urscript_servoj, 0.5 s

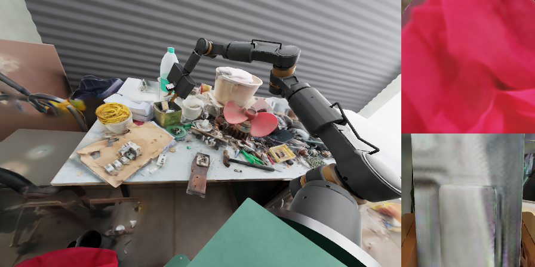R joints 31 58 145 46 -48 60 -90, 729 -404 179, 31 25 -92, 95 0 32, 27. L joints -84 -90 104 -102 18 46 -23, 470 418 -344, 58 0 -81, 4 -100 3, 72. Base. Head -42 45. Camera 178 -33 511, 49 -61 -63, -65 -73 21
servoj([0.5405, 1.0160, 2.5326, 0.7972, -0.8379, 1.0462, -1.5657]) # right
rq_move(159) # right
servoj([-1.4710, -1.5790, 1.8230, -1.7748, 0.3121, 0.7944, -0.3981]) # left
rq_move(0) # left
set_base([0.000, 0.000, 0.0000])
set_head([-0.7403, 0.7802])

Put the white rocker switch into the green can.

servoj([0.5433, 1.0013, 2.5425, 0.7580, -0.8364, 1.0627, -1.5820]) # right
rq_move(177) # right
set_base([0.000, 0.000, -0.0002])
set_head([-0.7385, 0.7784])
